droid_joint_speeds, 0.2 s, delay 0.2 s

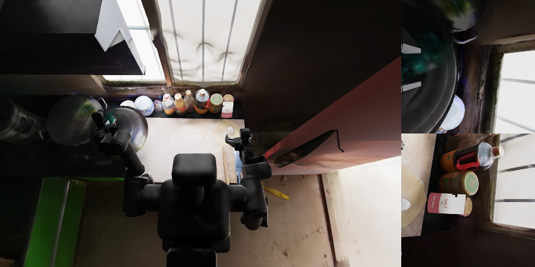R joints 23 -9 -10 -161 -21 82 -2, 359 -227 260, 80 12 -58, 14 -99 0, 107. L joints -9 7 25 -126 -70 82 -81, 410 482 272, 72 15 -68, 20 -98 0, 36. Camera -3 -21 1403, 30 0 -95, 1 -100 0

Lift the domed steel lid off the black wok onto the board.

[0.00, 0.00, 0.00, 0.00, 0.00, 0.00, 0.00, 0.00, 0.18, -0.09, -0.14, -0.21, -0.02, -0.03, -0.04, 1.00]
